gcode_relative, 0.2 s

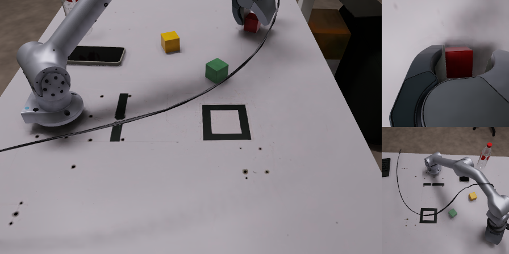R 470 363 41, 15 27 -95, 88 -48 0, 63. Camera 271 -511 484, 2 70 -72, 100 -3 0

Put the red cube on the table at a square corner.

G91 G1 X1.1 Y2.2 Z-7.1 A0.0 B0.0 C0.0 S60.1
